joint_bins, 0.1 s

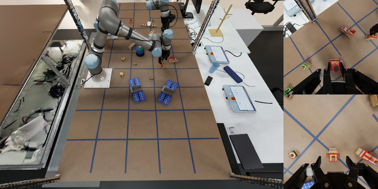R joints 91 -60 92 -123 -92 -133, 650 -238 85, 1 -2 -100, 72 69 -1, 78. L joints -104 -120 -78 -60 86 22, 685 46 207, 20 -13 -97, -58 -81 -1, 31. Camera 434 -1131 991, -1 49 -87, 100 -1 -1

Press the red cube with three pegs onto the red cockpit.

128 127 125 131 128 128 226 128 128 128 128 128 128 0
